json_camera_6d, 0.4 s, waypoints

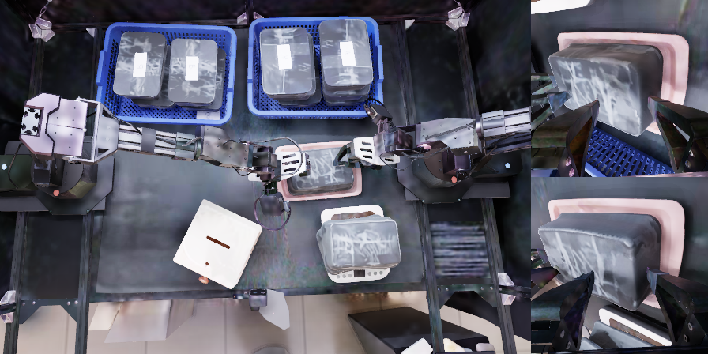R 200 -36 920, -54 19 82, 84 6 54, 56. L 80 -16 909, 55 15 82, -83 15 53, 55. Camera 952, 1 -20 -98
{"right": {"position": [0.200, -0.036, 0.920], "rotation": [-0.052, -0.979, 0.196, 0.837, 0.064, 0.543], "gripper": 0.056}, "left": {"position": [0.080, -0.016, 0.909], "rotation": [0.043, 0.979, -0.201, -0.834, 0.146, 0.532], "gripper": 0.055}}

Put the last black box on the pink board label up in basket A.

{"right": {"position": [0.184, -0.040, 0.892], "rotation": [-0.057, -0.979, 0.195, 0.799, 0.072, 0.598], "gripper": 0.053}, "left": {"position": [0.090, -0.025, 0.891], "rotation": [0.043, 0.979, -0.201, -0.809, 0.152, 0.567], "gripper": 0.053}}
